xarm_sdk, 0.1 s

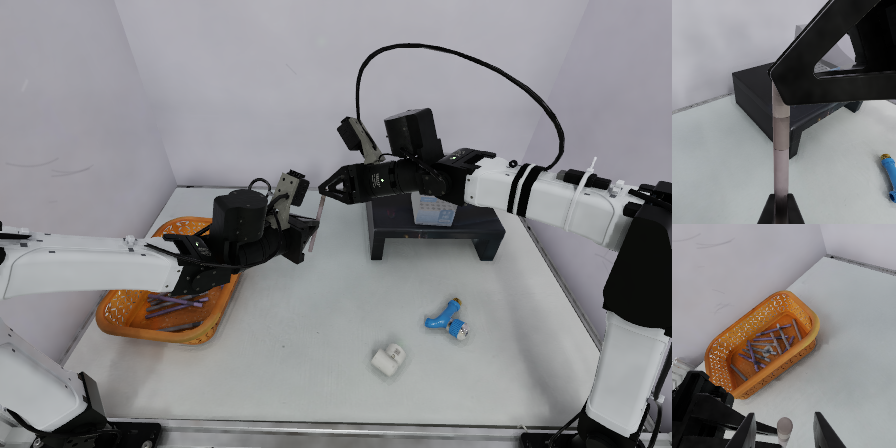R 359 30 295, 31 85 -41, 76 -49 -44, 33. L 325 60 232, 74 -61 -28, -62 -78 7, 7. Camera -169 10 668, 75 1 -66, 2 -100 1
right.set_servo_cartesian([358.6, 30.0, 294.7, -133.5, -53.1, 17.0])
right.set_gripper_position(298)
left.set_servo_cartesian([324.9, 60.1, 232.1, 166.0, -73.0, -25.0])
left.set_gripper_position(67)

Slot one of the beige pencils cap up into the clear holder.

right.set_servo_cartesian([357.3, 34.0, 296.6, -133.5, -53.9, 17.1])
right.set_gripper_position(288)
left.set_servo_cartesian([324.6, 57.9, 239.6, 165.1, -73.9, -24.4])
left.set_gripper_position(0)
